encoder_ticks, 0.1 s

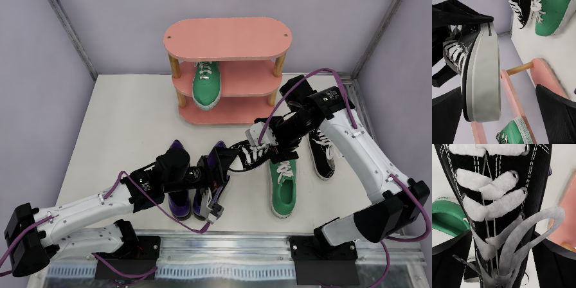R joints 25 83 89 -83 -30 -85, 233 -130 244, -2 55 -83, 91 35 21, 74. L joints -58 59 39 -2 14 102, 185 -11 254, 26 -91 -33, -1 34 -94, 88. Camera -165 7 947, 51 2 -86, 1 -100 -2
2334,2996,3065,1106,1707,1081,74,1383,2714,2495,2028,2209,3204,88

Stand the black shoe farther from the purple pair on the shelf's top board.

2335,2996,3064,1113,1704,1086,33,1356,2778,2528,2088,2182,3198,84
